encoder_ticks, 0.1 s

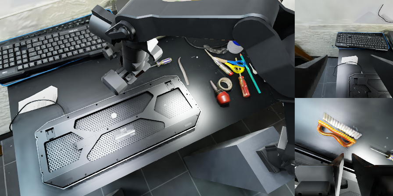R joints 36 130 107 -59 1 12, 384 -38 43, 12 6 -99, 40 -92 0, 16. L joints 1 70 75 -45 1 -1, 353 315 296, 77 1 -64, 2 -100 2, 86. Camera 125 30 493, 36 -16 -92, -40 -91 1
2455,3528,3267,1373,2063,2188,16,2060,2841,2897,1542,2057,2039,86

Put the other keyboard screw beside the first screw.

2455,3541,3274,1375,2065,2187,16,2060,2841,2897,1542,2057,2039,86
